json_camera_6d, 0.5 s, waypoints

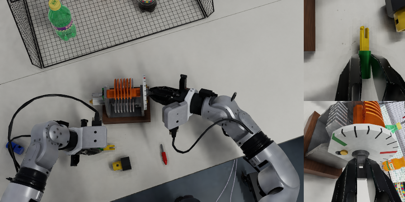R 3 -19 853, -89 -23 41, -3 -84 -54, 10. L -136 117 904, 50 26 83, 3 95 -32, 14. Camera 917, 0 -31 -95
{"right": {"position": [0.003, -0.019, 0.853], "rotation": [-0.462, 0.492, -0.737, -0.033, -0.841, -0.540], "gripper": 0.010}, "left": {"position": [-0.136, 0.117, 0.904], "rotation": [0.864, -0.185, -0.468, 0.032, 0.949, -0.315], "gripper": 0.014}}

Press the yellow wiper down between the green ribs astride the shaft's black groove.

{"right": {"position": [0.003, -0.019, 0.853], "rotation": [-0.462, 0.492, -0.738, -0.033, -0.841, -0.540], "gripper": 0.000}, "left": {"position": [-0.132, 0.081, 0.846], "rotation": [0.962, 0.167, -0.218, -0.131, 0.977, 0.168], "gripper": 0.000}}
